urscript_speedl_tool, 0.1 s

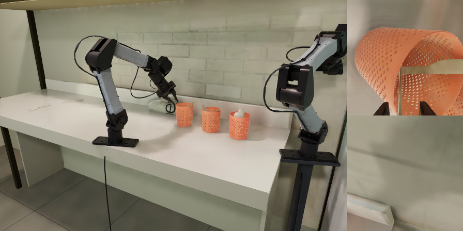R 606 172 1048, 15 53 83, 98 1 -19, 98. L 3 344 1212, 54 82 22, 81 -57 15, 21. Camera 478, 0 33 94, 100 1 0

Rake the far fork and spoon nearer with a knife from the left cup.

speedl(in_tool([0.000, 0.000, 0.000, 0.00, 0.00, 0.00]), a=5) # right
rq_move(0) # right
speedl(in_tool([0.002, 0.004, -0.002, 0.00, 0.00, 0.00]), a=5) # left
rq_move(255) # left
